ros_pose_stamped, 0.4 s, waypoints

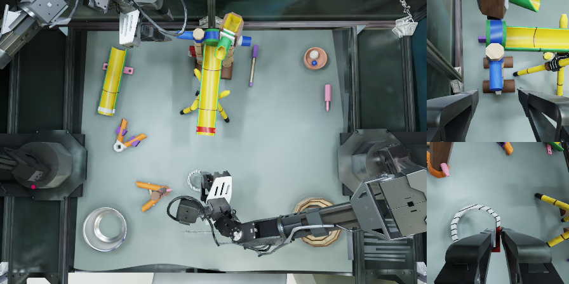R -32 22 70, 56 42 -71, 82 -19 53, 5. L 317 100 218, -6 -66 -75, -99 13 -4, 42. Camera 3 -2 854, 7 0 -100, 0 -100 0
right_pose: {position: {x: -0.0320, y: 0.0220, z: 0.0698}, orientation: {x: 0.674, y: 0.635, z: 0.376, w: 0.040}}
right_gripper: {position: 0.0050}
left_pose: {position: {x: 0.3174, y: 0.1004, z: 0.2180}, orientation: {x: 0.613, y: -0.707, z: 0.246, w: 0.253}}
left_gripper: {position: 0.0420}

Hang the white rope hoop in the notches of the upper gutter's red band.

right_pose: {position: {x: -0.0213, y: 0.0285, z: 0.1026}, orientation: {x: 0.573, y: 0.709, z: 0.391, w: 0.125}}
right_gripper: {position: 0.0000}
left_pose: {position: {x: 0.3172, y: 0.1004, z: 0.2180}, orientation: {x: 0.613, y: -0.707, z: 0.246, w: 0.253}}
left_gripper: {position: 0.0418}
